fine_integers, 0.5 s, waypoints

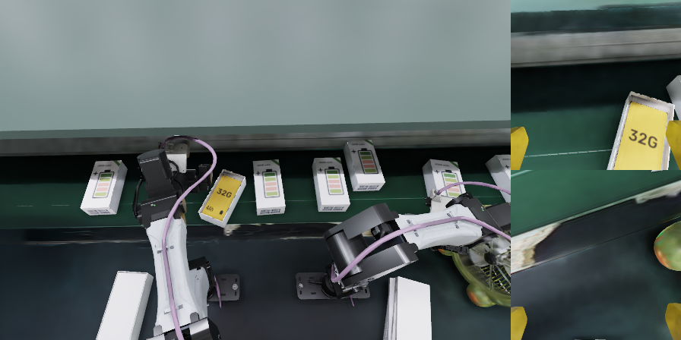R 104 -416 135, 31 -16 -94, -29 -95 6, 93. L 273 218 217, 80 -4 -59, -4 -100 2, 94. Camera -138 28 849, 54 0 -84, -2 -100 -1
10432,-41577,13540,29568,-4306,5100,9349,27308,21769,21737,27744,-354,14024,9410

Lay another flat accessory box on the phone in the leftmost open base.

4361,-39124,13820,29851,-4223,5362,9440,27309,21763,21741,27743,-366,14028,9440
